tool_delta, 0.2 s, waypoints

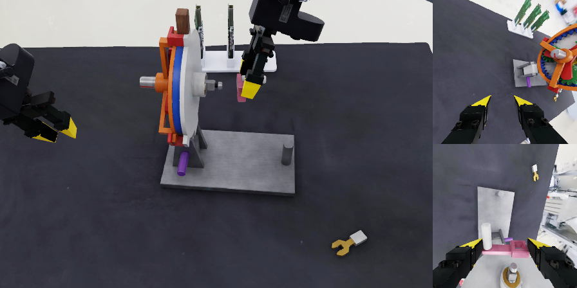R 36 485 568, -31 90 -30, 1 -31 -95, 75. L -277 515 482, 42 89 20, 91 -40 -15, 38. Camera 686, -2 75 66, 100 3 0

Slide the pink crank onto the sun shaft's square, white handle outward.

R492497498502499505459 L500500500500500500501
